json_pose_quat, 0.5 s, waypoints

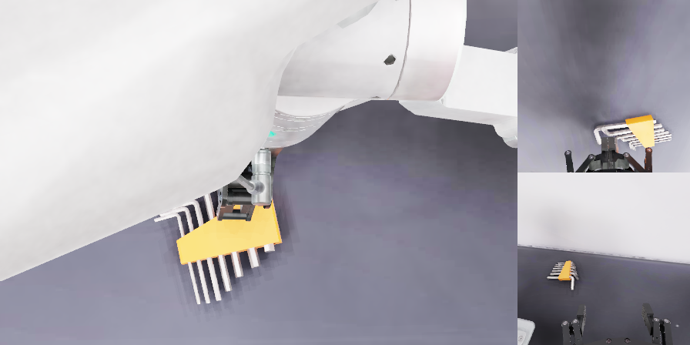R 459 -222 157, 80 14 -58, 17 -99 -1, 70. L 427 55 28, 0 21 -98, -100 0 0, 0. Camera 303 -1 718, 15 6 -99, 0 -100 -6
{"right": {"position": [0.459, -0.222, 0.157], "rotation": [0.043, -0.885, -0.073, -0.458], "gripper": 0.070}, "left": {"position": [0.427, 0.055, 0.028], "rotation": [0.075, -0.702, 0.704, 0.073], "gripper": 0.000}}

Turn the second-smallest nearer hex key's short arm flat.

{"left": {"position": [0.425, 0.071, 0.024], "rotation": [0.074, -0.701, 0.706, 0.074]}}
